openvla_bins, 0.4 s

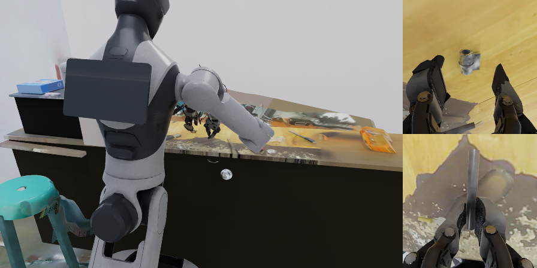R 52 7 1351, -9 69 72, 89 38 -26, 10. L -53 -44 1481, 5 82 57, 56 -49 67, 55. Camera 554, -1 -93 -37

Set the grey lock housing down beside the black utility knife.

129 122 124 128 128 128 0 128 128 128 128 128 128 113
